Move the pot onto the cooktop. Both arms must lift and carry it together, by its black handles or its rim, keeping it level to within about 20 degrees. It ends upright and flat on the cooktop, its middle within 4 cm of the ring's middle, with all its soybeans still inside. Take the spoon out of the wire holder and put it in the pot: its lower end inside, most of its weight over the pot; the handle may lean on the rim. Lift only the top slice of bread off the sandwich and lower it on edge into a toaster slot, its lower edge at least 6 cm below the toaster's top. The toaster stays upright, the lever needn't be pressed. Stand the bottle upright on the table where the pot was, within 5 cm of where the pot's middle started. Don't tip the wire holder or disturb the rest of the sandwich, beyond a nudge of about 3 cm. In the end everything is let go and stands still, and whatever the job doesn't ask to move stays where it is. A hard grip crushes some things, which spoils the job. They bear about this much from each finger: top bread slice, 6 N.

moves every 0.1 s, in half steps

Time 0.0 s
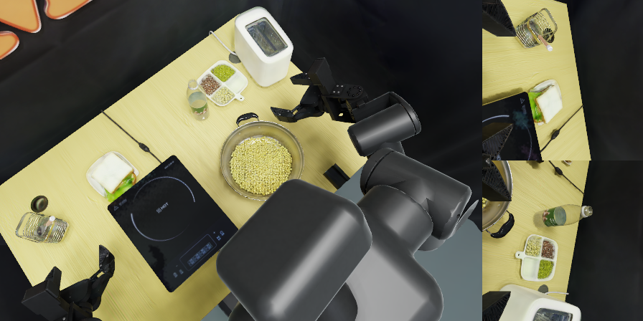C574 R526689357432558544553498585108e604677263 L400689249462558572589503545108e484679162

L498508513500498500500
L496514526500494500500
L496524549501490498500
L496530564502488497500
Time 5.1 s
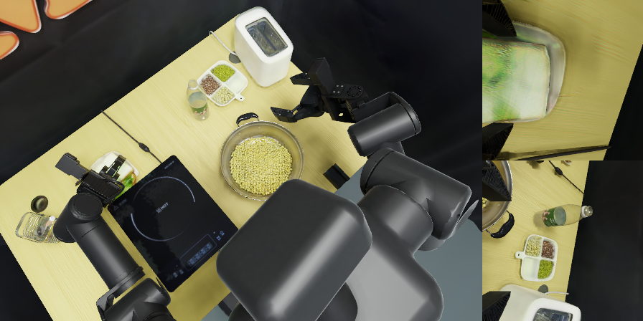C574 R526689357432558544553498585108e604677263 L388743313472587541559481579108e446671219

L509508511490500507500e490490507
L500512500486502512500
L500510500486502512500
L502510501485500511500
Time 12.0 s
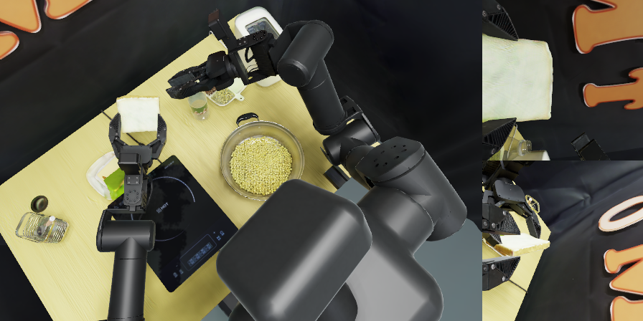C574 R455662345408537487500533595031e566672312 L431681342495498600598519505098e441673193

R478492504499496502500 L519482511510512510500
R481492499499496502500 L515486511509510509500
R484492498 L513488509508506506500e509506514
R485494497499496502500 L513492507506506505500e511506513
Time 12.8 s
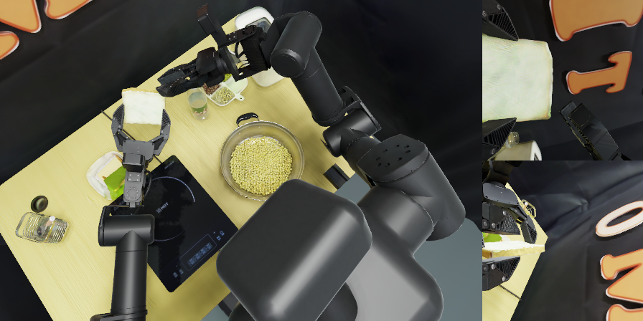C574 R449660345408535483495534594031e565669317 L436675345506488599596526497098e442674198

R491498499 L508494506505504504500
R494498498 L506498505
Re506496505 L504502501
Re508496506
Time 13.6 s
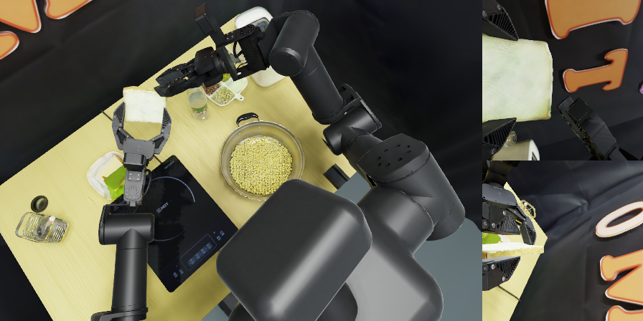C574 R448659345408535482495534594031e565668318 L437674346507486599596528497098e442674199

hold
hold
hold
R492504501497500500500
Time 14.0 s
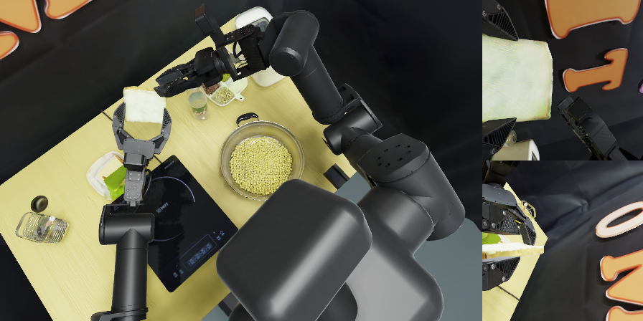C574 R448659345408535482495535594031e565668318 L437674346507486599596528497098e442674199

R486508499
R474516496496500499500
R467518494
R470516490496498502500e492496504
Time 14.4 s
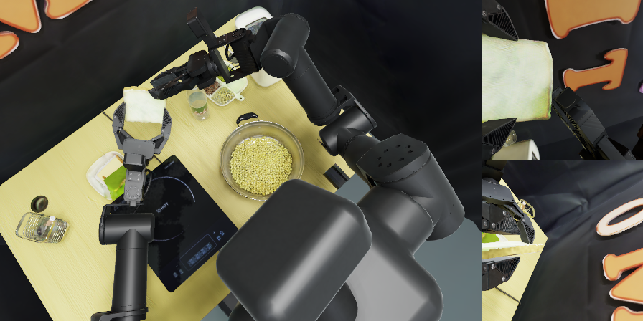C574 R443662344408534481495537593031e563668317 L437674346507486599596528497098e442674199

R476510492e499496504
R485514497
R486510495
R486508495
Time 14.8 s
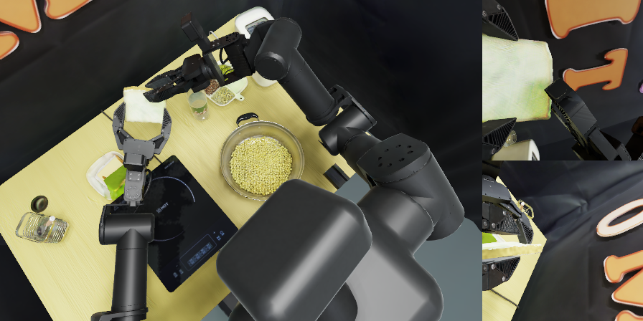C574 R440664343408534481494537593031e562668318 L437674346507486599596528497098e442674199

R488506496
R488504496
R488506496
R489504495
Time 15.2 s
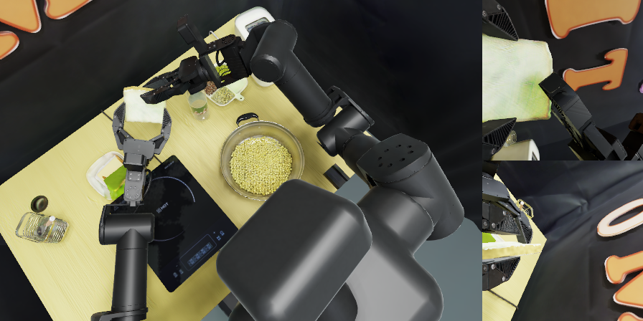C574 R438666343408534481494537593031e561668317 L437674346507486599596528497098e442674199

R495502496498500499495e503496507
R497500498498500499495e504494508
R500500503501500498495
R500500500500500500495
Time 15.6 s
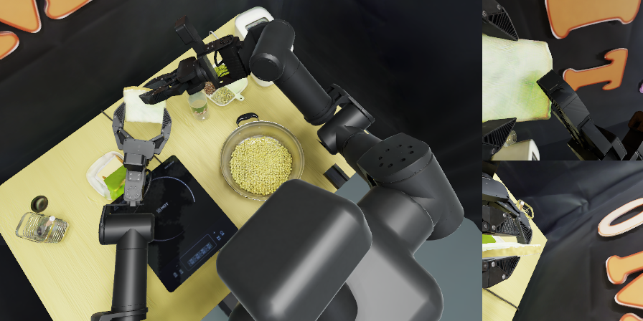C574 R437666343408534480494538592026e561667318 L437674346507486599596528497098e442674199

R500500500500500500495
R500500500500500500495
R500500500500500500495
R500500500500500500495
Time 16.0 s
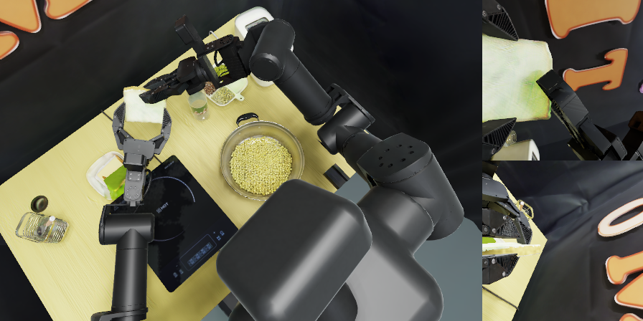C574 R437665343408534480494538592020e561667318 L437674346507486599596528497098e442674199

R500500500500500500495
R500500500500500500495
R500500500500500500495
R500500500500500500495
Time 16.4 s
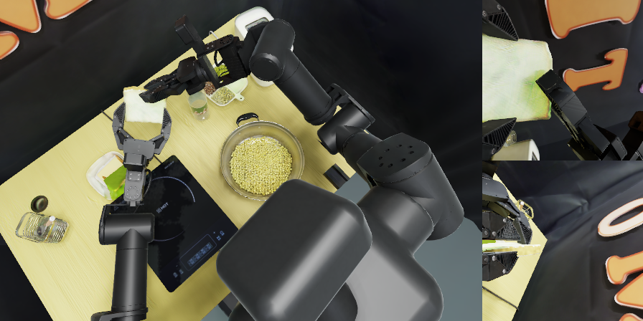C574 R437666343408534480494538592015e561667318 L437674346507486599596528497098e442674199

R500500500500500500495
R500500500500500500495
hold
hold
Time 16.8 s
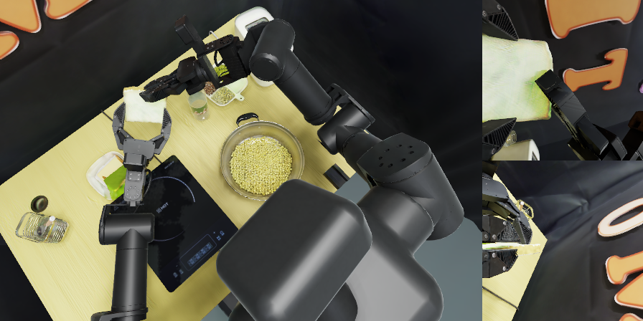C574 R437666343408534480494538592009e561667318 L437674346507486599596528497098e442674199

hold
hold
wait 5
L500500500500500500510
L500500500500500500510
